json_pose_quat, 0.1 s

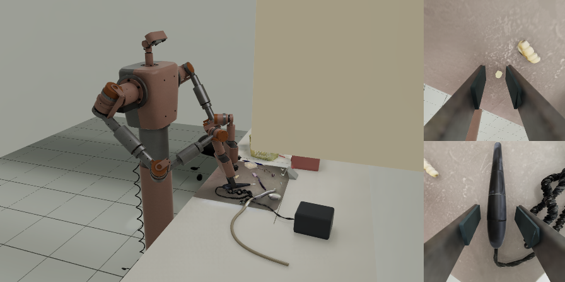R 469 -85 32, 27 20 -94, 60 -80 0, 48. L 414 66 26, 0 1 -100, 56 -83 -1, 26. Camera 941 -1680 859, -32 88 -34, 94 34 0
{"right": {"position": [0.469, -0.085, 0.032], "rotation": [0.052, -0.934, -0.314, -0.161], "gripper": 0.048}, "left": {"position": [0.414, 0.066, 0.026], "rotation": [0.005, -0.955, -0.296, -0.001], "gripper": 0.026}}

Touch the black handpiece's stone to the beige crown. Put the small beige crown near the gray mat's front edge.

{"right": {"position": [0.469, -0.085, 0.046], "rotation": [0.054, -0.934, -0.312, -0.164]}, "left": {"position": [0.414, 0.065, 0.040], "rotation": [0.001, -0.955, -0.295, -0.006]}}
